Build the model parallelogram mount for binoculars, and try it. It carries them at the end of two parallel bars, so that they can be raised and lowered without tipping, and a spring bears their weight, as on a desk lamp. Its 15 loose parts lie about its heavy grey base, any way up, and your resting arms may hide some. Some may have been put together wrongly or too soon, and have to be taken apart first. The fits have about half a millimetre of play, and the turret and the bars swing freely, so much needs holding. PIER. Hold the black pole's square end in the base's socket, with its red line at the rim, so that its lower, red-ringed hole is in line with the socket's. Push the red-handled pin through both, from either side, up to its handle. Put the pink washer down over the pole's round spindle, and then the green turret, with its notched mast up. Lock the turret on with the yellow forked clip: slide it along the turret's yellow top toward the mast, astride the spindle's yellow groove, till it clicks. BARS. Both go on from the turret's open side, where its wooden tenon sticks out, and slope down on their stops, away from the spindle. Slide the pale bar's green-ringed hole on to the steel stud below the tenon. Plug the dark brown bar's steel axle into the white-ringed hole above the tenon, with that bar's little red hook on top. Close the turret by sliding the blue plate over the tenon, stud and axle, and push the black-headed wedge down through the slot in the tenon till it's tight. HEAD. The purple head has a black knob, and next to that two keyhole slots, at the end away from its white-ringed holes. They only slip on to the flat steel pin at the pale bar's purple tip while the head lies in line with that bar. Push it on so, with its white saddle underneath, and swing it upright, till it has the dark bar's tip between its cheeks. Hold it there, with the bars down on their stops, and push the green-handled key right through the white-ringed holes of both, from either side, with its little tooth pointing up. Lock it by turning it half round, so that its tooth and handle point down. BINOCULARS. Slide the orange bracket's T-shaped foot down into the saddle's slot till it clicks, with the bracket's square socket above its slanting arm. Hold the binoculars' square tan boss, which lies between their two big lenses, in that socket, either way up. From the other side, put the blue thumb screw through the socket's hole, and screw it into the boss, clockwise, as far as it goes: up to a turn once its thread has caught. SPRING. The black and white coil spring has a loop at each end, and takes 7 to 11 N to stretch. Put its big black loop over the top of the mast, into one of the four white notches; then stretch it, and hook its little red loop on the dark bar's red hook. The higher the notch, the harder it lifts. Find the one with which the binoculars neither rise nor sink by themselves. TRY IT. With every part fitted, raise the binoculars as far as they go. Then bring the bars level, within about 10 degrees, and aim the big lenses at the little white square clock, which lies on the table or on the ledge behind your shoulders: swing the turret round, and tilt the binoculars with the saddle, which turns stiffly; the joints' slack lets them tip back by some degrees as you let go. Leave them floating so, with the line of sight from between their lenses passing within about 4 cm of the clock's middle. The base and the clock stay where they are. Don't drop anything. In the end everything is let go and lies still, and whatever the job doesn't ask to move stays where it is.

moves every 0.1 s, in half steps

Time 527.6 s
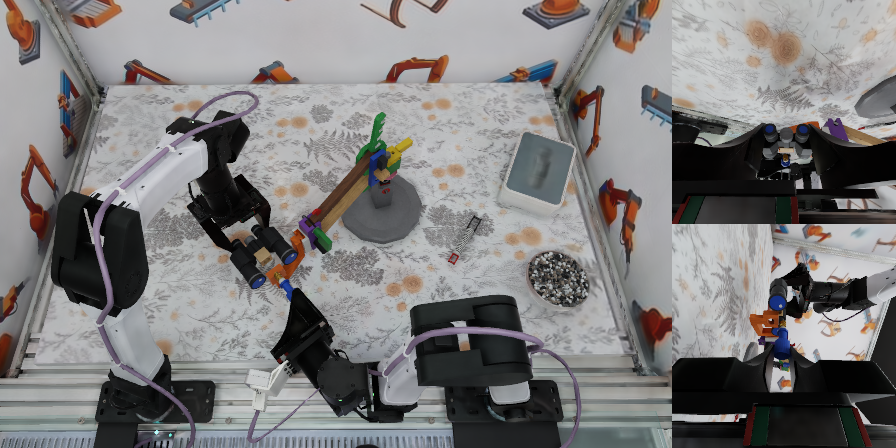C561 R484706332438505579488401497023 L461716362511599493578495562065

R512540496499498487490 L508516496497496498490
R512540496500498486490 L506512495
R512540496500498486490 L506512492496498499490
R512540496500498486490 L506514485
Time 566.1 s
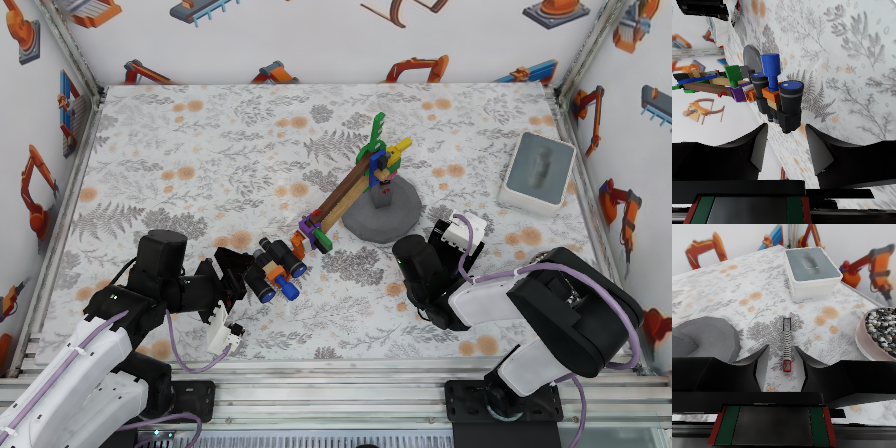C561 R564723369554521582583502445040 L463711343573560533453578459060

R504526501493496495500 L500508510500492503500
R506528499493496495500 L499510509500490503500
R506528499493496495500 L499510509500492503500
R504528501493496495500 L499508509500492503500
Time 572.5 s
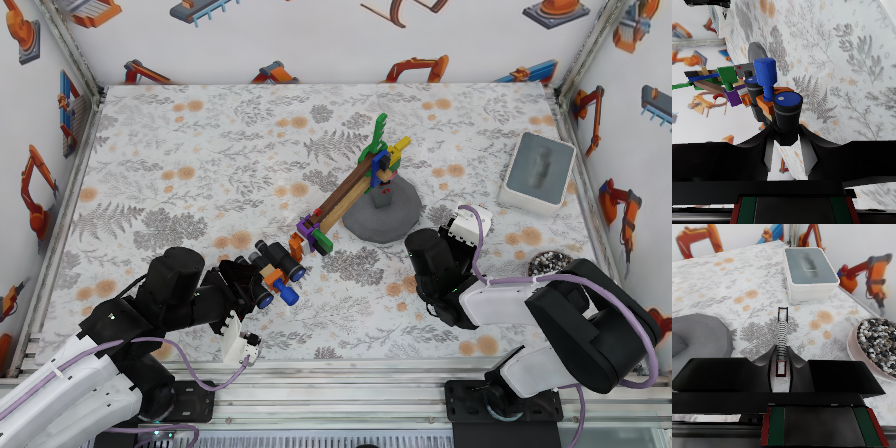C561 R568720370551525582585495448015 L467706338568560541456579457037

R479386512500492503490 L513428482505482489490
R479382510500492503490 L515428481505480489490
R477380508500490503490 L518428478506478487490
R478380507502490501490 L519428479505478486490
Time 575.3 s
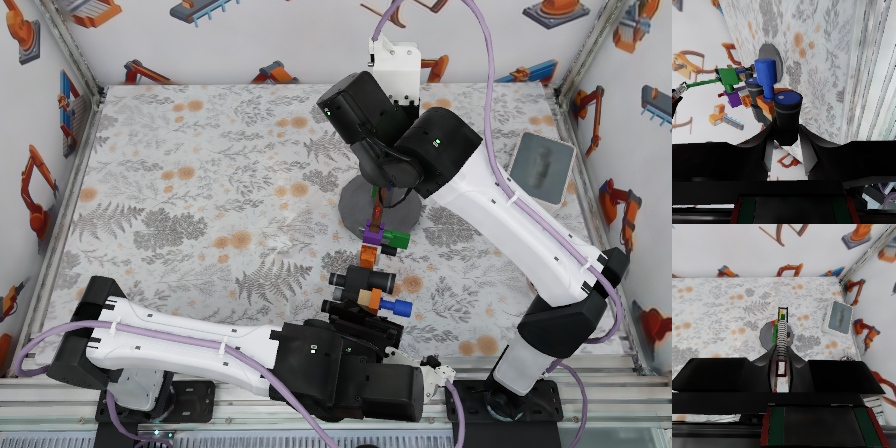C561 R524650375516547587599489488015 L509681314533567566485573433037

R496450495513500516490 L513448516524480490490
R495452497515500518490 L503452517523482492490
R494452498516500516490 L502452518525484493490
R494456498514500515490 L503452519526484491490
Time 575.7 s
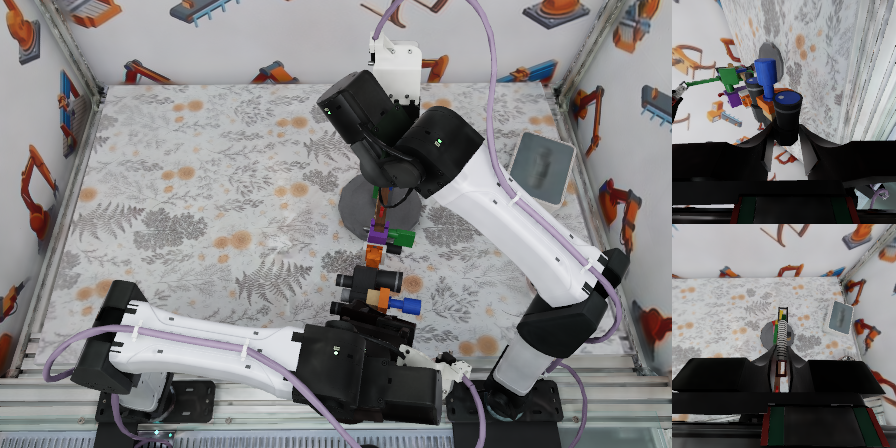C561 R523650374516547587599489488015 L511680313530567567488573432037

R498458499512500514490 L506454519526484491490
R502466501511502512490 L506454519525484493490
R504476501509502509490 L503454519525486493490
R506482499507502505490 L498454520525488493490
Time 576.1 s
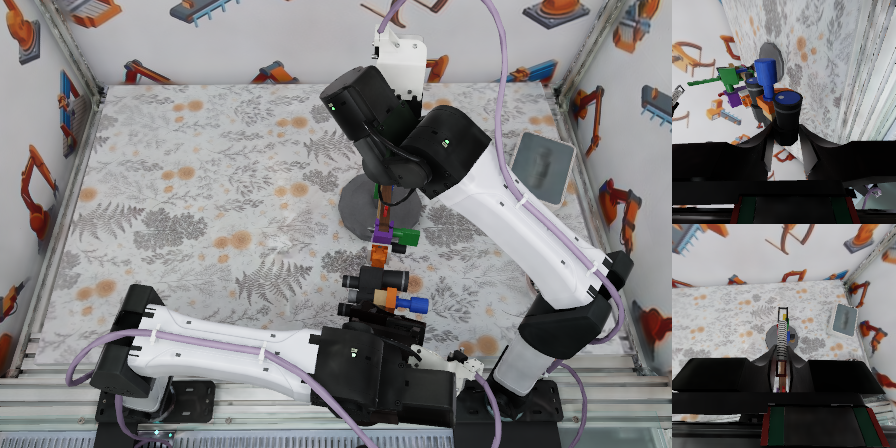C561 R522646375513544589599495488015 L514680313528567568490573432037

R506488499 L492456521525490493490
R506496499 L492456521526490491490
L492458521526490491490
L492458521526490491490
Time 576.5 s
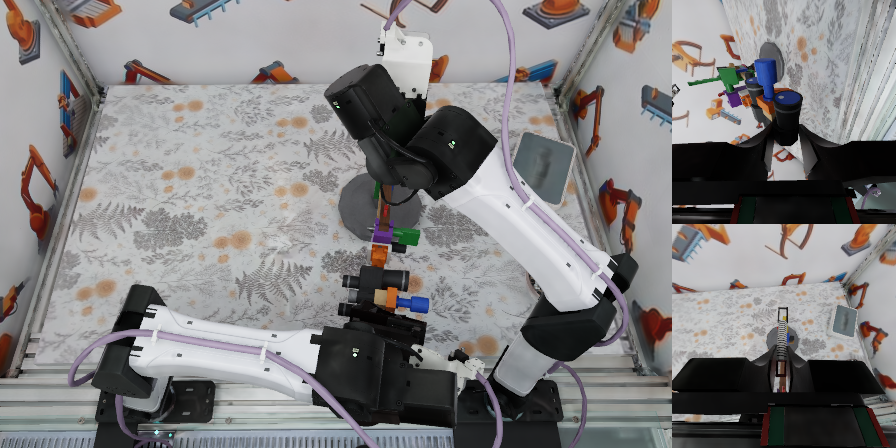C561 R523644375513543589599497487015 L514680313528567568491573432037

L492458521525490493490
R500504500 L492460521525492493490
R500504500 L493464520523494494490
R500504500 L493472517519494497490
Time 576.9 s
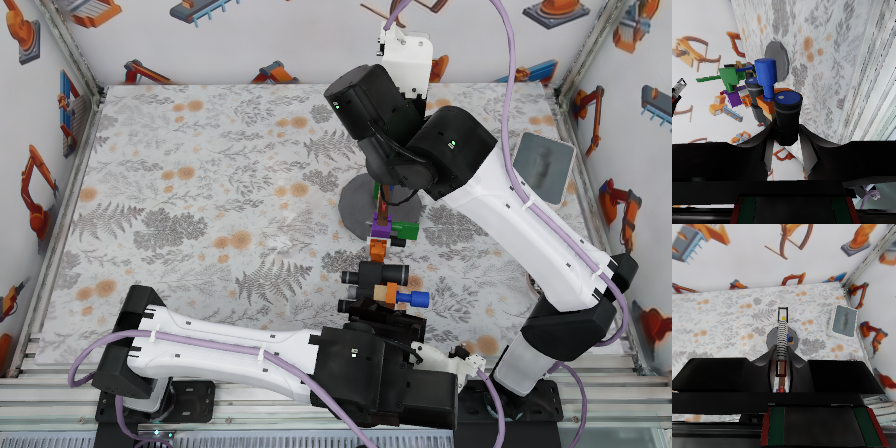C561 R523644375513543589599497487015 L514677314528564572494576435037

R500504500 L494476515517496497490
R500504500 L495480514514496498490
L498484510511498498490
L499490509507498500490
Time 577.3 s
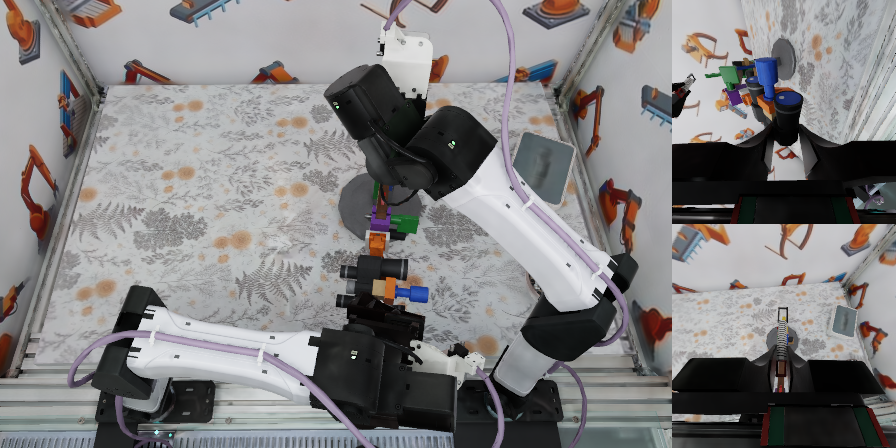C561 R523644375513543589599497487015 L514675315527560575496579439037

L498494506
L499496504
hold
hold
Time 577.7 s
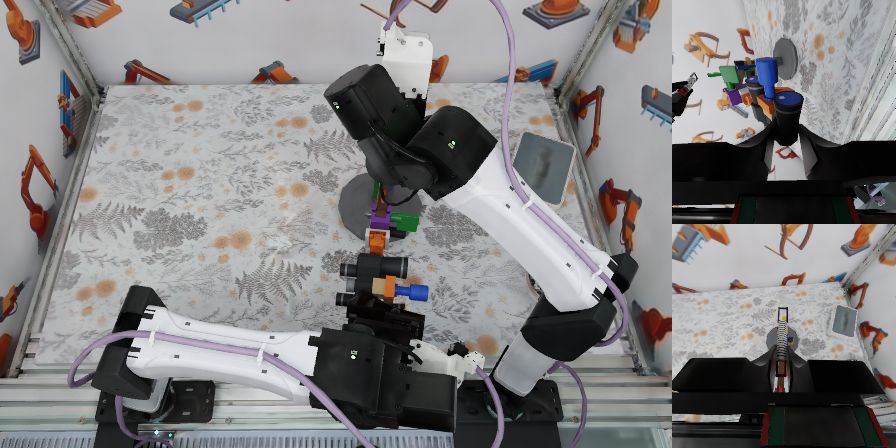C561 R523644375513543589599497487015 L513675315527559576496580440037

hold
R501508498496500499490
R501512496493500500490
R501516496493500500490
R502518494491500499490
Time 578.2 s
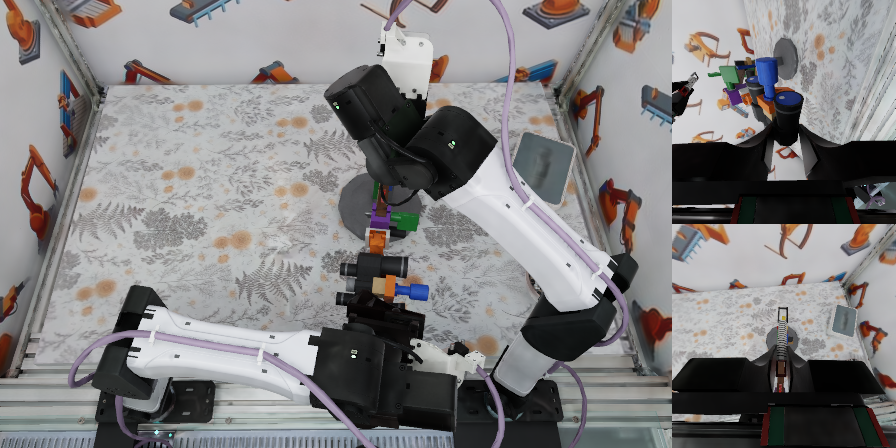C561 R523644374513543589599497487015 L513674315527559576496580440037

R501518496490500500490
R499520494488500499490
R499522494488500499490
R496522495488500499490
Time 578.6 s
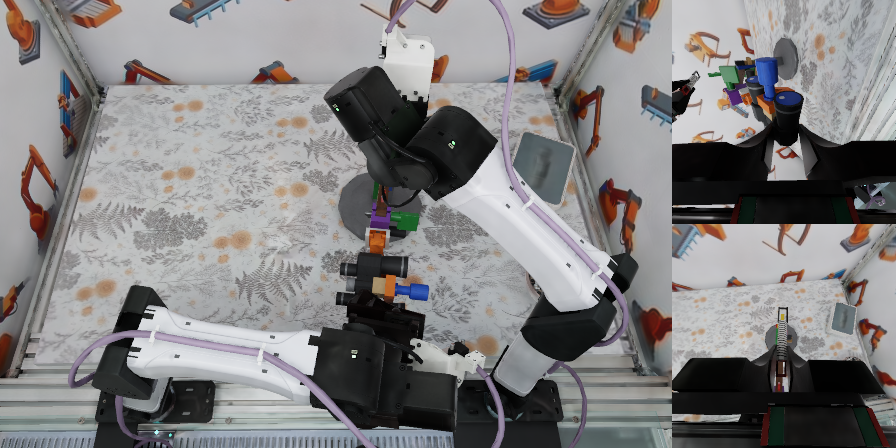C561 R524645374514544588599496486015 L513674315527559576496580440037

R494520498487500501490
R494522498487500501490
R491522499487500501490
R491528499486500500490
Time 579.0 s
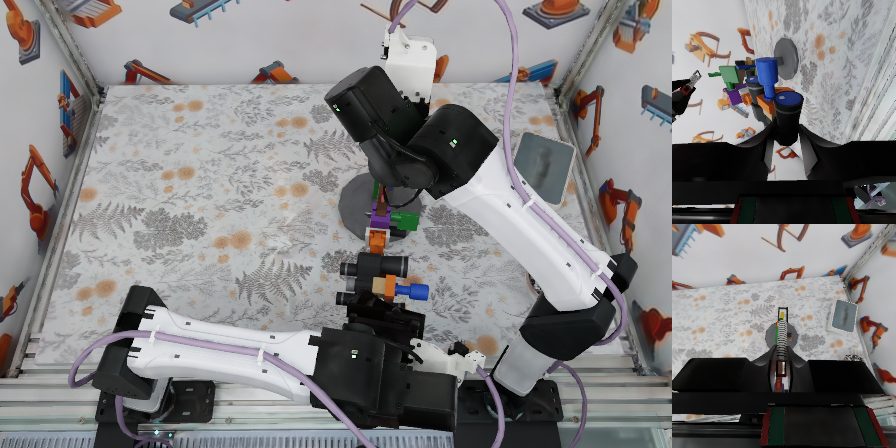C561 R524646373514546588599497486015 L513674315527559576496580440037

R489526502488500499490
R488524504488500499490
R489520505490500498490
R491520503491500499490
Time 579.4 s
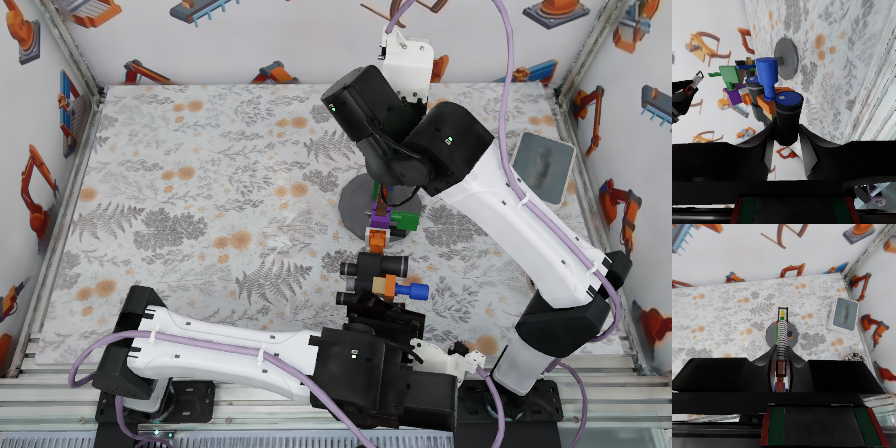C561 R523646373514548587599497485015 L513674315527559576496580440037

R493520503491500499490
R493518503491500499490
R493518503491498499490
R493516503493498500490
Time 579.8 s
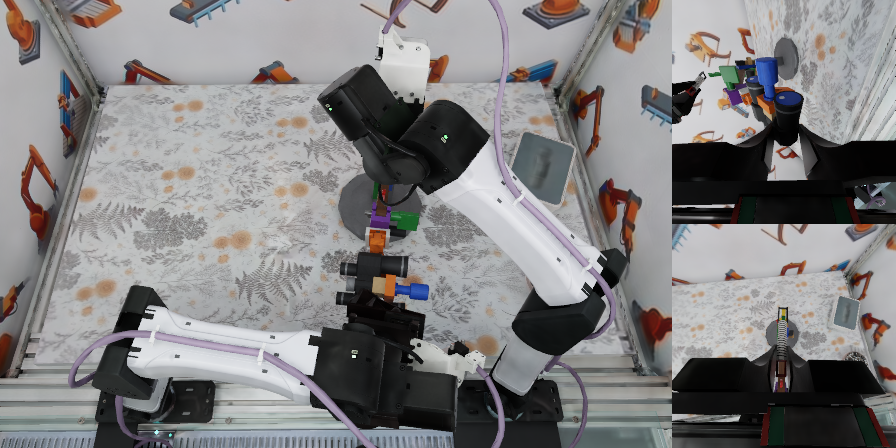C561 R522648373514549586599496486015 L513674315527559576496580440037

R499512502
R502506501
R503504502
hold
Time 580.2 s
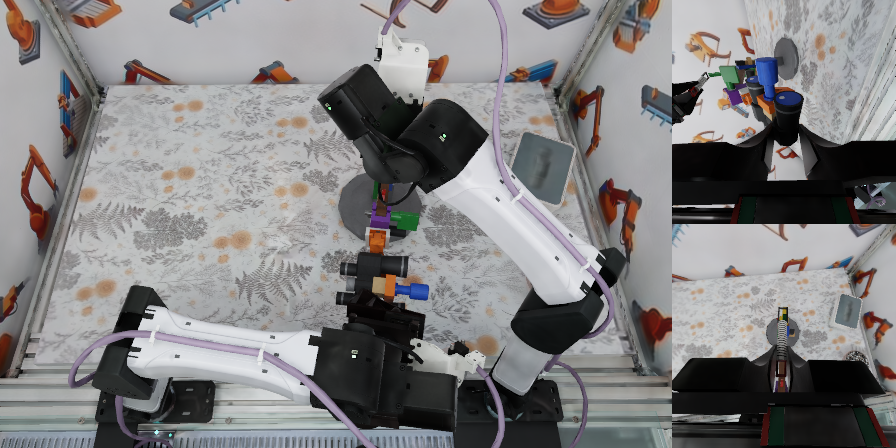C561 R522649373513551585599497487015 L513674315527559576496580440037

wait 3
R500502503500502497490
R502504504
R499510504
R498512503500502503490
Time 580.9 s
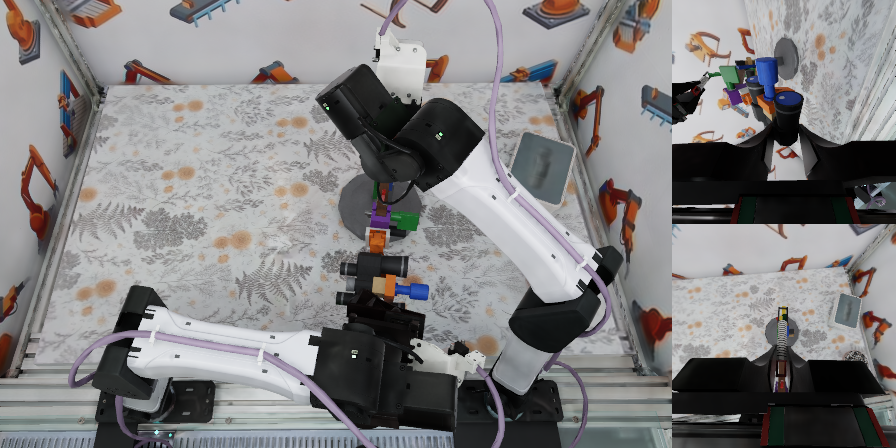C561 R522650373514552585599495486015 L513674315527559576496580440037

R499516502498502503490
R497520500
R500520497
R500524493494498501490
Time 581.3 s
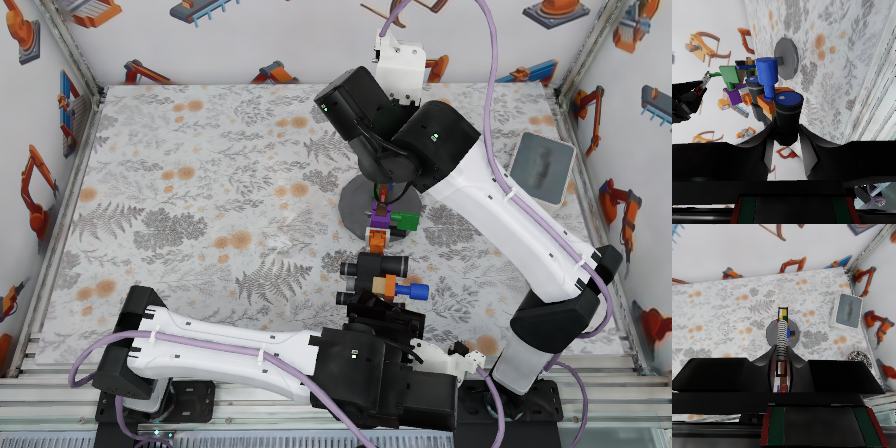C561 R522651375515550585599497484015 L513674315527559576496580440037

R502528490491498499490
R504532488490496498490
R504532488488496496490
R504530488488496496490
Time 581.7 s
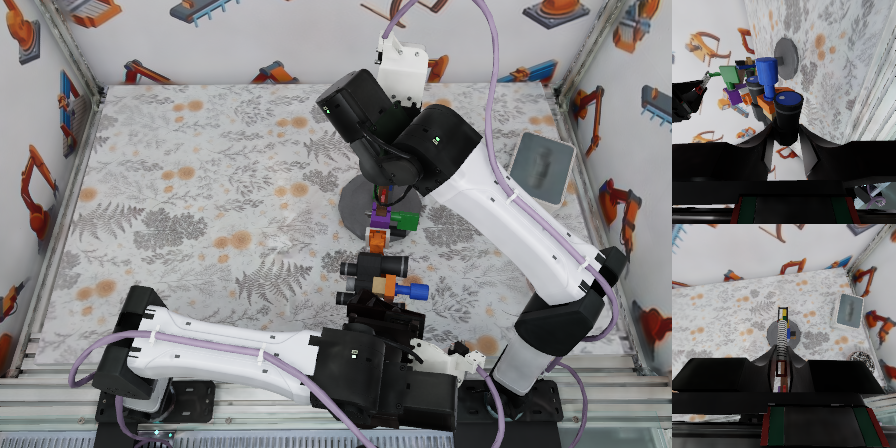C561 R522651375515549586599498483015 L513674315527559576496580440037

R504528488488496496490
R504528488489496495490
R502530487487496494490
R504530488487496494490
R501526488489496495490
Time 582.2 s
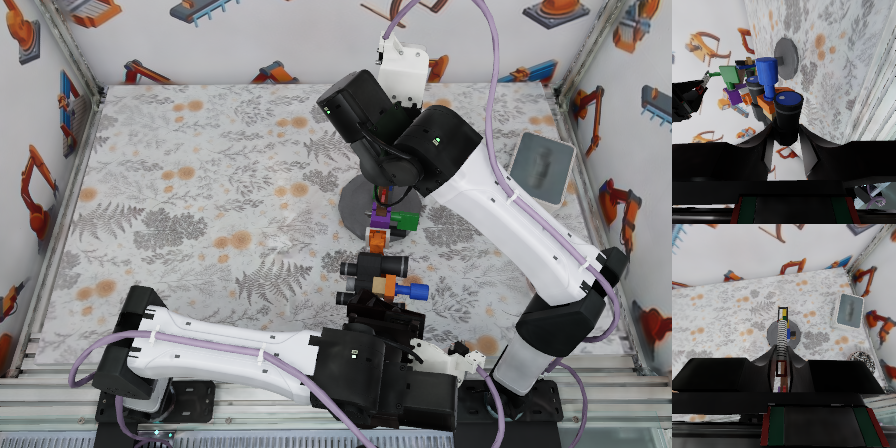C561 R522651375515549586599499483015 L513674315527559576496580440037

R501526488489496495490
R500522490491496496490
R501514491492496497490
R503510492494498498490
